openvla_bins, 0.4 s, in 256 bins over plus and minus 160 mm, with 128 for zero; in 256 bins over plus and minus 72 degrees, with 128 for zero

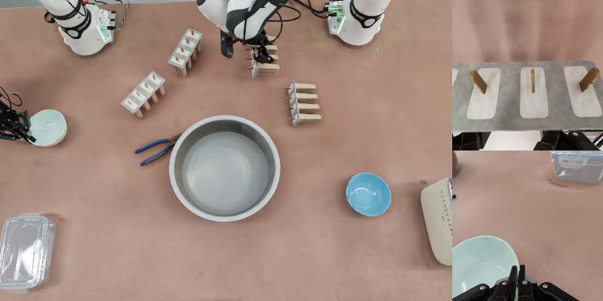R -669 -37 1077, 58 67 46, -77 64 2, 7. L 158 -351 1125, 62 24 75, -3 -94 33, 61. Camera 1042, -3 -32 -95

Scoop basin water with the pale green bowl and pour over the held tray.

128 128 129 128 128 128 0 128 128 128 128 128 128 61
